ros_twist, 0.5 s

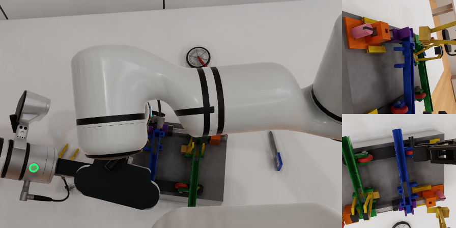R 362 63 177, 41 -2 -91, 31 94 12, 8. L 267 81 118, -11 -87 -49, -25 -45 86, 13. Camera 87 33 753, 42 -4 -91, -10 -100 0

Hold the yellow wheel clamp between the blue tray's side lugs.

right_twist: {linear: {x: -0.013, y: 0.005, z: -0.065}, angular: {x: -0.10, y: 0.04, z: 0.15}}
right_gripper: {position: 0.000}
left_twist: {linear: {x: 0.000, y: 0.000, z: 0.000}, angular: {x: 0.00, y: 0.00, z: 0.00}}
left_gripper: {position: 0.013}
